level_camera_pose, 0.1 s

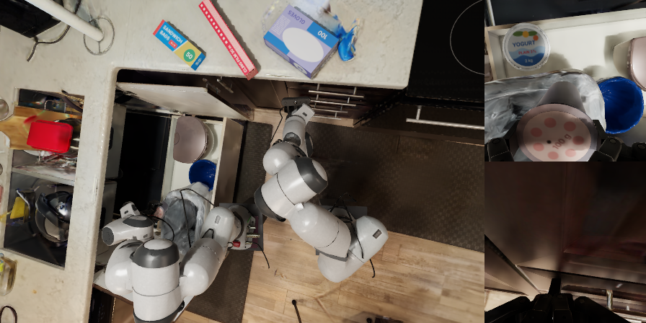R -27 1263 276, 6 79 61, 100 -5 -3, 0. L -715 1120 -270, -2 100 6, 27 -5 96, 79. Camera 1775, -24 97 -1, 97 24 0
R493816319506579561600495497000 L321780182498600506527495596079

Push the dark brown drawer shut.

R493816323506579561600497494000 L325779175502600503523496597040
